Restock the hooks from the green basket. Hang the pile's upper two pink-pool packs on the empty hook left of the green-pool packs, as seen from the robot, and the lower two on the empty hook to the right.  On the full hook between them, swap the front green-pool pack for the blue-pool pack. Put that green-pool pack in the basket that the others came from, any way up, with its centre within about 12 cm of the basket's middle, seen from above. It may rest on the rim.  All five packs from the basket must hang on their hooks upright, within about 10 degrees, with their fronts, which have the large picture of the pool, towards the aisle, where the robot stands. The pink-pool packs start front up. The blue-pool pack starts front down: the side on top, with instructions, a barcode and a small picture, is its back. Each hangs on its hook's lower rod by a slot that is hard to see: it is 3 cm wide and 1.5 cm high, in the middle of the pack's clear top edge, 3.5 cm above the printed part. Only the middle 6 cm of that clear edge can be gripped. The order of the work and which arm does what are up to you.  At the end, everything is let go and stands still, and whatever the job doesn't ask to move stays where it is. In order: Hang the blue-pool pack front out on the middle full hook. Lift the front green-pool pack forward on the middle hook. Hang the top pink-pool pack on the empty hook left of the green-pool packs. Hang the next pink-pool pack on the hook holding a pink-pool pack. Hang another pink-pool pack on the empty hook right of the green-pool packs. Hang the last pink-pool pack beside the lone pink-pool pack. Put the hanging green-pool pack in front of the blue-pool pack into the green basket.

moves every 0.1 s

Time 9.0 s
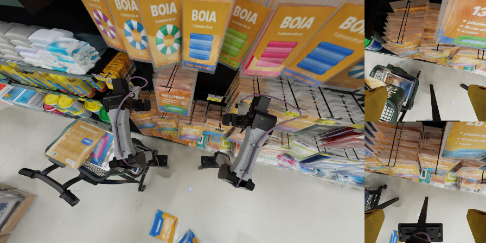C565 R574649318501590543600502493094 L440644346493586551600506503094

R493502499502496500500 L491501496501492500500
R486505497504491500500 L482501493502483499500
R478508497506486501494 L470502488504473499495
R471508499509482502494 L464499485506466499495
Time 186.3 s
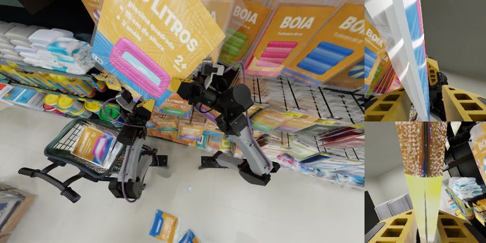C565 R493566317411465530515540591016 L479577310566430526494460408038

R509489500503501502490 L472507507493494480513
R513487500503500500490 L465516506493491476520
R517484499503499499490 L460518505494489474514
R523499501506503492490 L460508503502481480511
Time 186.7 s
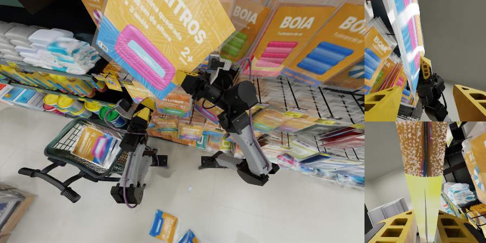C565 R498562321415462535521537590016 L473582307555422531494459409061

R523519499508504484490 L461499506508474487500
R523545498508505475490 L478504516509470497506
R523562498508505469490 L495515524508470504505
R523579499506503466490 L522533532500479508507
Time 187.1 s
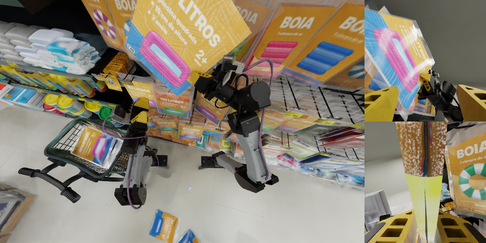C565 R509568326416470545539524589016 L469583307548418532514471405068

R520589500504501466490 L541546537494485511505
R517598499500497467490 L553557536489488514506
R516601496498494469490 L555561534488486516500
R515602490496491473490 L553566529488482519506
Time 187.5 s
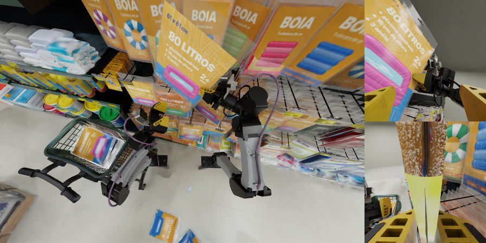C565 R522596332417497556556503583016 L490599310562429533517471406076

R514601485495489477490 L552570527489480522505
R512600476494487482490 L547575526490476526507
R510598470493486485490 L544579527492474529505
R513618472480490490490 L538579528492472531506
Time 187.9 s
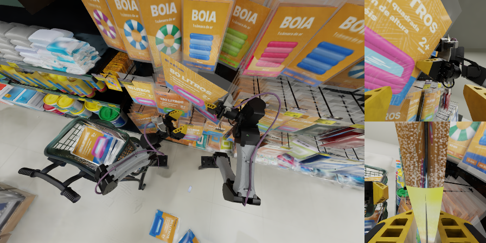C565 R529613327417506556552470580016 L507619309573446541531472409085

R516633475468494495490 L534580529493472532500
R521638476461502501490 L529574528493474531506
R516610461472502505490 L524569525494476530505
R506578451485502510490 L516555521495480524505
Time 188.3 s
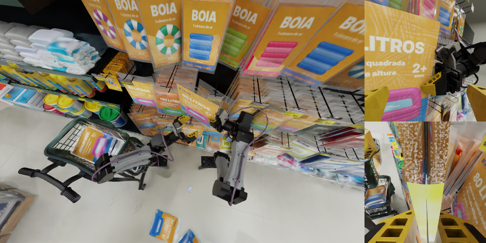C565 R543657326430534562563490577016 L519638311579470553549481415092

R499558450493504514490 L509543517496483519500
R494543457496507518490 L501527516497486512500
R491532466497509522490 L496517515498488507500
R489514478499506524490 L494510515498489504500
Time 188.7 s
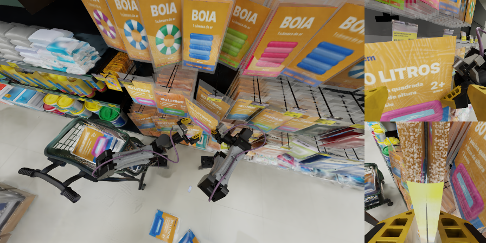C565 R551677316444542571574487566016 L522646313579481558556486419093

R490502488500504526490 L494506513498491502500
R492490497502501527490 L495505512498492502500
R495486503502500528490 L495504511499492501500
R496484505503500528490 L495503510499493501500
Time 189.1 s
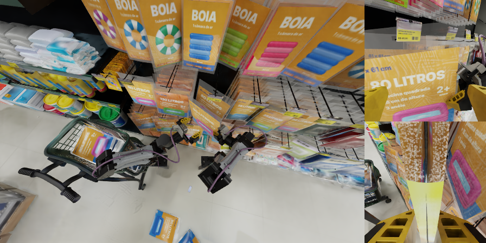C565 R556683317445544571575489566016 L522647314577483561560487421093

R497481507504500527490 L496502508499495500500
R496478507505501525490 L498501505499497500500
R496476507506502524490 L499501502
R495474506505503525490
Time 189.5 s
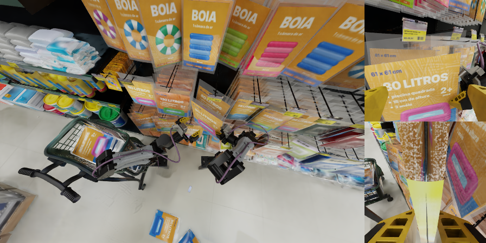C565 R561687319442544568572490569016 L521647316575483564563486423093

R493473504505504526490
R488471502504505527490
R484469501503506527490
R482467500503506528490
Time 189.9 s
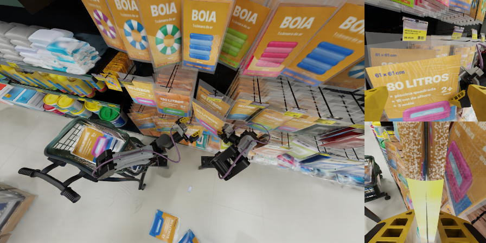C565 R564689320442544568571487569016 L521648316575483564563486424093

R481467499502506529490
R480467499502506529490
R480467499501506530490
R480467499501506530490
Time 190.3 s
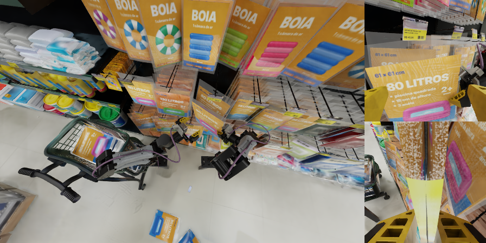C565 R564688320441544568571487570016 L521648316575484564563487424094

R481467499501506529490
R483468500502506528490
R485469501503506526490
R487472502503506523490
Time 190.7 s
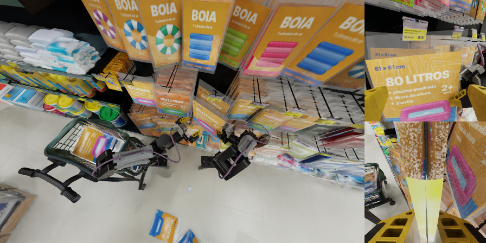C565 R562687320439540568572494569016 L521648316575484564563487424094

R489475502503505519490
R491478502503505516490
R493482501503504513490
R495486501503503510490
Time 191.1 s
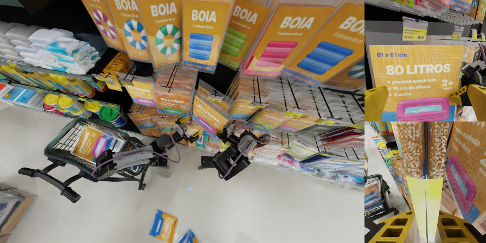C565 R559682320437532570575502566016 L521648316575484564563486424094

R497490501502502507490
R498494501502501503490
hold
hold
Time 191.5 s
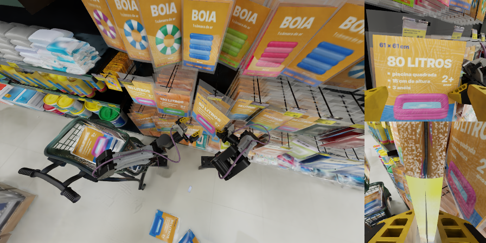C565 R558680320436527572576505565016 L521648316575484564563486424094

R500502499
R500502499
R500502499
R500502499
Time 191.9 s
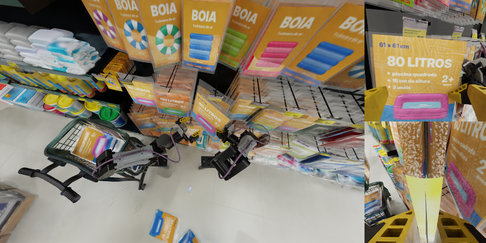C565 R558680320436527572576504565016 L521648316575484564563486424094

R500502499
R500502499
R499502499
R499502499
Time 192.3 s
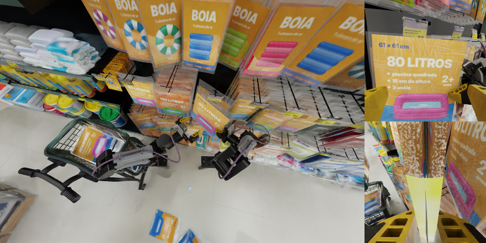C565 R558680320436527572576503565016 L521648316575484564563486424094

R500502499
R501506498497501501490
R501509496495501502490
R501512496494501503490
R502514497493500503490
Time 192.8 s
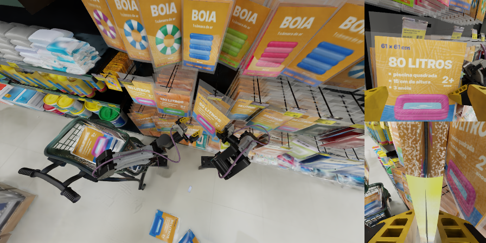C565 R558681320437526573577507564016 L521648316575484564563486423094

R501514499494497502490
R502514501495496501490
R501511501497496499490
R501508500498497498490
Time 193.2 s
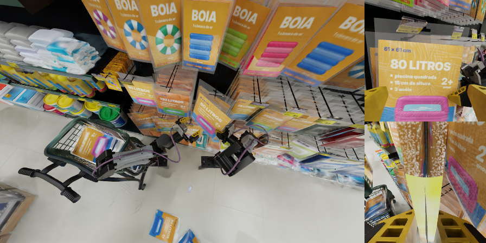C565 R559683320436526572576512564016 L521648316575484564563486423094

R500506499498497497490
R500506499498497497490
R499506499498497497490
R500506499498497497490
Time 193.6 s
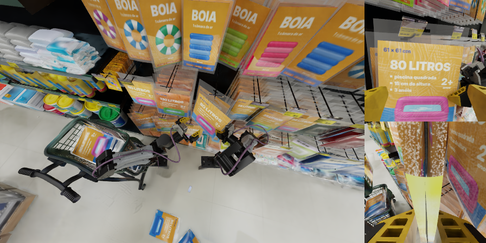C565 R559684320435527571576512564016 L521648316575484564563486423094

R500505499498498497490
R501504500
R500502500
hold
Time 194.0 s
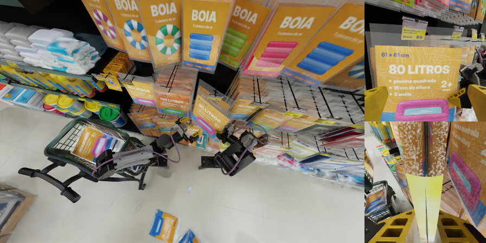C565 R559685320434529570575511566016 L521648316575484564563486423094

hold
R500498500
R500498500
R500498500
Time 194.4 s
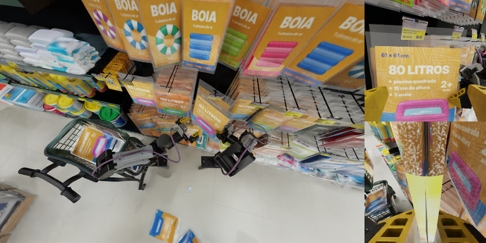C565 R559685320435530570575511566016 L521648316575484564563486423094

hold
hold
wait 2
R502498505500498501490
R504498510501495500490
